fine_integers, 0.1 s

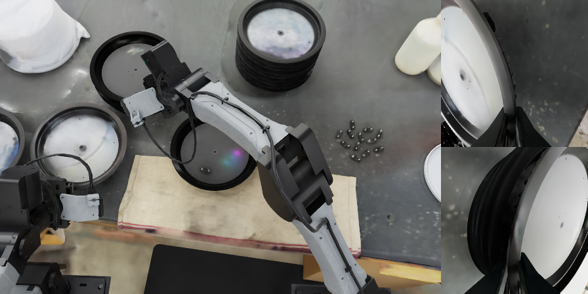R 452 127 95, 47 43 -77, 61 46 64, 10. L 214 298 72, 66 -2 -76, -76 0 -66, 10. Camera -33 -28 840, 42 0 -91, 4 -100 2
45188,12718,9513,11914,24647,9222,1020,21437,29785,7184,-18029,18185,-6892,961

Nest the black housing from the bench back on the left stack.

45175,12708,9262,11936,24615,9217,0,21538,29788,7272,-17994,18147,-6935,0
